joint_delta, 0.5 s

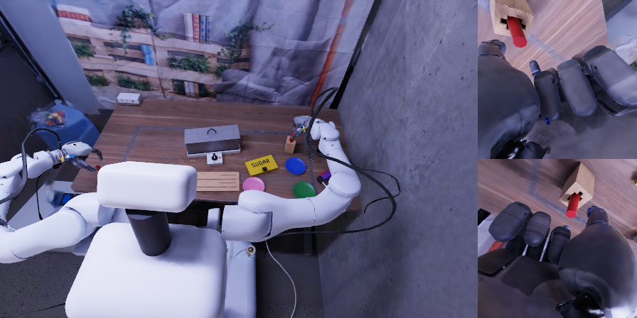R joints -3 -74 -63 -80 -8 9 22, 662 -408 160, 8 8 -99, -98 17 -7, 43, tips -53 -138 241, -49 -191 241, -19 -135 144, 4 -133 147, 21 -137 140. L joints 104 67 -44 -83 28 -45 -11, 381 533 148, 7 8 -99, 100 1 7, 43, tips -84 141 218, -85 195 218, -35 142 113, -14 141 109, 7 145 107. Camera -238 -211 1100, 60 6 -80, 10 -100 0

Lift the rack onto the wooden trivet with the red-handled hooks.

R513538499553482513506499 L462553563592537428584499t500499500i500500500
